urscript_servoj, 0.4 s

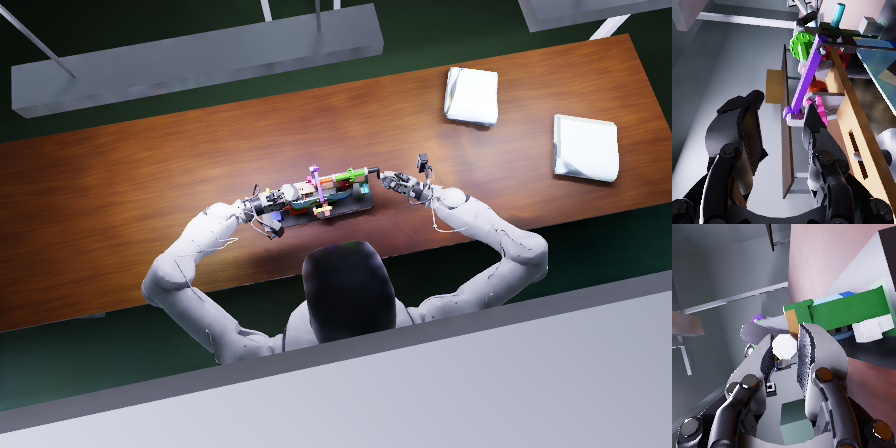R joints 15 -20 -45 -94 94 -25 26, 497 -238 160, 66 73 -18, -25 -2 -97, 17. L joints -20 -51 54 -83 66 40 53, 465 75 230, 14 -99 -5, -13 3 -99, 29. Camera 63 16 1425, 23 -4 -97, -20 -98 -1
servoj([0.2690, -0.3564, -0.7936, -1.6439, 1.6402, -0.4385, 0.4484]) # right
rq_move(218) # right
servoj([-0.3457, -0.8965, 0.9488, -1.4413, 1.1576, 0.6931, 0.9228]) # left
rq_move(194) # left

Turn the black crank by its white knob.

servoj([0.3506, -0.2572, -0.7974, -1.7491, 1.5925, -0.3594, 0.4214]) # right
rq_move(245) # right
rq_move(192) # left
